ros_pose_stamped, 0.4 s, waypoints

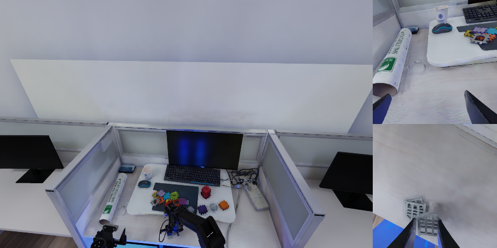R 300 -4 33, 12 20 -97, 47 -87 -12, 27. L 240 303 118, 96 3 -27, 1 -100 -7, 87. Camera -268 -144 1121, 86 9 -50, 10 -99 0
right_pose: {position: {x: 0.2996, y: -0.0044, z: 0.0328}, orientation: {x: -0.964, y: -0.239, z: -0.081, w: 0.083}}
right_gripper: {position: 0.0268}
left_pose: {position: {x: 0.2395, y: 0.3028, z: 0.1181}, orientation: {x: -0.796, y: 0.016, z: -0.604, w: 0.032}}
left_gripper: {position: 0.0874}

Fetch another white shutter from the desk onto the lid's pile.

right_pose: {position: {x: 0.3835, y: -0.1340, z: 0.1075}, orientation: {x: -0.969, y: -0.216, z: -0.084, w: 0.085}}
right_gripper: {position: 0.0198}
left_pose: {position: {x: 0.2395, y: 0.3028, z: 0.1182}, orientation: {x: -0.796, y: 0.016, z: -0.604, w: 0.032}}
